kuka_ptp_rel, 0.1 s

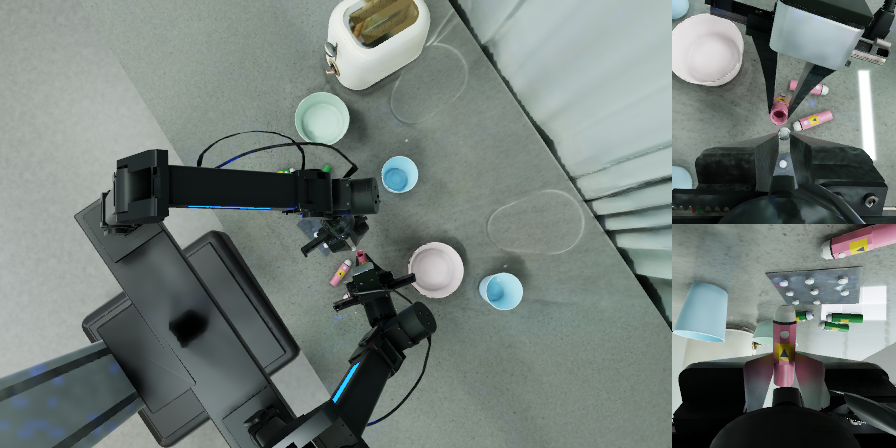R joints 3 106 44 6 -53 -61, 343 -98 120, 27 82 -51, -96 24 -12, 17. L joints -33 117 88 -42 24 -126, 341 -57 158, -2 -50 -87, -100 1 2, 10. Camera 304 -56 1131, 4 5 -100, 82 -58 0

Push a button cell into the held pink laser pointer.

R: PTP_REL {A1 0.07, A2 0.02, A3 -0.02, A4 0.13, A5 -0.01, A6 0.07}
R: GRIP(0.0)
L: PTP_REL {A1 0.00, A2 0.12, A3 0.18, A4 -0.08, A5 0.00, A6 0.00}
L: GRIP(0.0)
